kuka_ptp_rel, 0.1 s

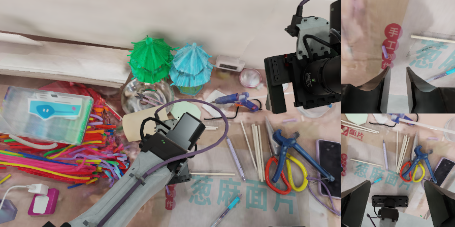R joints -10 87 110 -86 -6 -10, 283 -271 304, 46 2 -89, 1 -100 -2, 87. L joints -46 101 73 -52 -3 -43, 217 -21 70, 15 -9 -98, -5 -100 8, 24. Camera 86 17 798, 40 -8 -91, -20 -98 0

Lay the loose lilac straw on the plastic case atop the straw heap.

L: PTP_REL {A1 0.16, A2 0.19, A3 0.26, A4 -0.33, A5 0.15, A6 -0.09}
L: GRIP(24.6)
